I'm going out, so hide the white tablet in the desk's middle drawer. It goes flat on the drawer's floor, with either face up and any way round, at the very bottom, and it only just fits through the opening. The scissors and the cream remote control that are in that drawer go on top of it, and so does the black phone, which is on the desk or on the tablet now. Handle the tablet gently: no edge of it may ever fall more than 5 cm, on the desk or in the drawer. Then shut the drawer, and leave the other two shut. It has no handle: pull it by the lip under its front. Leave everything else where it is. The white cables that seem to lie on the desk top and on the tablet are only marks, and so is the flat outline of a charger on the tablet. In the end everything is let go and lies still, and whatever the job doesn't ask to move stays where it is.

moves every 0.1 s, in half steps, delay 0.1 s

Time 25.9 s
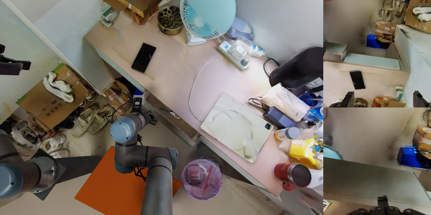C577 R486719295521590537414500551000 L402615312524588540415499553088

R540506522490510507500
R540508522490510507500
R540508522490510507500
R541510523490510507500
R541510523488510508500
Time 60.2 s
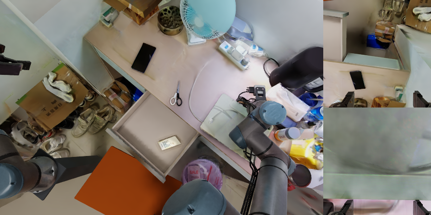C577 R607719303522593530418500558087 L402615312524588540415499553088

R503506505
R503506505
R503506505
R503506505
R502506506
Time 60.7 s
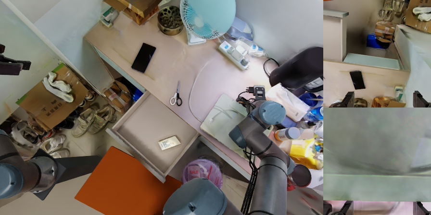C577 R608720303522593530418500558087 L402615312524588540415499553088

R502504506
R500502504
R500500504
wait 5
R493498490500502500500
R487498480
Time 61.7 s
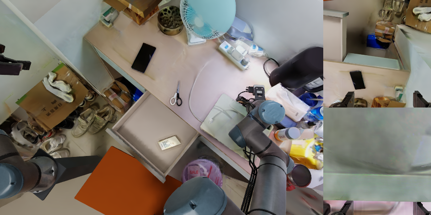C577 R608721304522593531418500558087 L402615312524588540415499553088

R482496469500506500500
R478494462500506500500
R474494457500506500500
R475494454501506502500
R479494464
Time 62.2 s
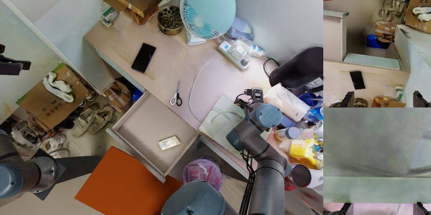C577 R605721300523593530420500560087 L402615312524588540415499553088

R479496464500506500500
R478496462500506500500
R476498459500506500500
R476498456498506501500
R476498456498506501500
